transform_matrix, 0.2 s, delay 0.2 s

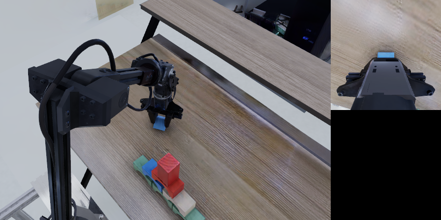R 314 114 28, -2 0 -100, 46 -89 0, 28. Camera 38 -180 589, 43 43 -79, 71 -70 0
matrix: 0.887 0.462 -0.016 0.314 0.462 -0.887 -0.005 0.114 -0.016 -0.003 -1.000 0.028; gripper: 0.028

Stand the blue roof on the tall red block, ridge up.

matrix: 0.887 0.462 0.003 0.317 0.462 -0.887 0.004 0.116 0.004 -0.002 -1.000 0.050; gripper: 0.000
